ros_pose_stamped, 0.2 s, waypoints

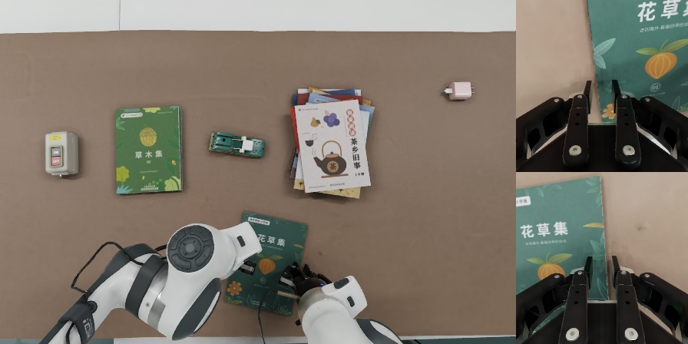R 307 -93 28, 27 8 -96, -29 -94 -16, 26. L 325 73 35, -22 -11 -97, -30 -94 17, 26. Camera 455 11 861, 11 0 -99, -1 -100 0
right_pose: {position: {x: 0.3066, y: -0.0928, z: 0.0283}, orientation: {x: -0.977, y: 0.156, z: -0.130, w: 0.062}}
right_gripper: {position: 0.0257}
left_pose: {position: {x: 0.3246, y: 0.0728, z: 0.0348}, orientation: {x: 0.980, y: -0.159, z: -0.099, w: 0.071}}
left_gripper: {position: 0.0259}

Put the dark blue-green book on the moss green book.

right_pose: {position: {x: 0.3055, y: -0.0934, z: 0.0292}, orientation: {x: -0.976, y: 0.156, z: -0.141, w: 0.064}}
right_gripper: {position: 0.0262}
left_pose: {position: {x: 0.3313, y: 0.0686, z: 0.0281}, orientation: {x: 0.979, y: -0.163, z: -0.104, w: 0.064}}
left_gripper: {position: 0.0262}
